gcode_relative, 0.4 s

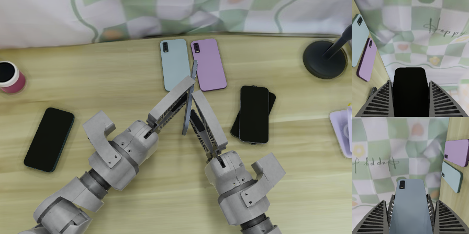R 482 -47 150, 91 41 1, -1 4 -100, 94. L 517 -28 151, 73 -68 -2, 0 -4 100, 69. Camera 255 13 773, 31 -3 -95, -2 -100 3

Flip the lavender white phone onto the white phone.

T1 G91 G1 X-12.1 Y-36.7 Z-0.8 A0.0 B0.0 C0.0 S96.0
T2 G91 G1 X1.5 Y0.2 Z-2.0 A3.6 B-1.1 C-0.5 S50.2
